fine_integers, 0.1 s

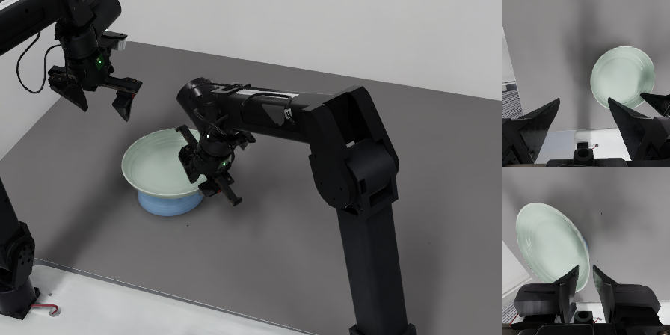R 267 78 89, 19 35 -92, -53 -75 -39, 25. L 309 270 188, 19 -1 -98, -8 -100 0, 84. Camera -414 -226 803, 71 21 -67, 29 -96 0
26666,7833,8877,-26198,8125,-1095,2496,30907,26959,18849,31206,-1215,3055,8374

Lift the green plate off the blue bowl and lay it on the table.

26652,7593,8579,-26254,8175,-1018,2848,30884,26954,18862,31206,-1215,3055,8434
